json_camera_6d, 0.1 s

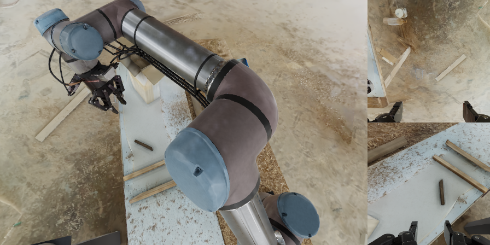R -236 -58 685, 28 62 73, -45 76 -47, 42. L -528 -55 354, -17 -4 99, -97 16 -16, 87. Camera 773, 9 -44 -89
{"right": {"position": [-0.236, -0.058, 0.685], "rotation": [0.847, 0.196, -0.494, -0.450, 0.761, -0.468], "gripper": 0.042}, "left": {"position": [-0.528, -0.055, 0.354], "rotation": [0.147, 0.987, 0.061, -0.975, 0.155, -0.161], "gripper": 0.087}}

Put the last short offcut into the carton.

{"right": {"position": [-0.205, 0.031, 0.699], "rotation": [0.754, 0.037, -0.656, -0.420, 0.795, -0.437], "gripper": 0.042}, "left": {"position": [-0.528, -0.055, 0.354], "rotation": [0.147, 0.987, 0.061, -0.975, 0.155, -0.161], "gripper": 0.088}}
